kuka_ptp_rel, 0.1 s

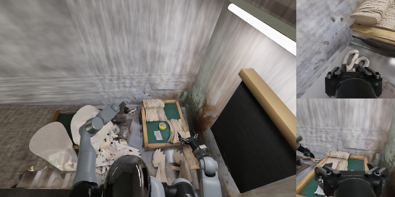R joints -104 58 70 133 42 -33 -22, 425 -346 272, 93 25 -27, 26 -97 0, 102. L joints 160 77 -63 -39 -102 8 21, 791 109 33, 54 -35 -77, -75 -62 -24, 24. Camera -69 -49 1231, 65 -3 -76, -2 -100 2

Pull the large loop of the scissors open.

L: PTP_REL {A1 0.71, A2 0.54, A3 -0.01, A4 1.36, A5 -0.09, A6 0.02, A7 0.38}
L: GRIP(0.0)
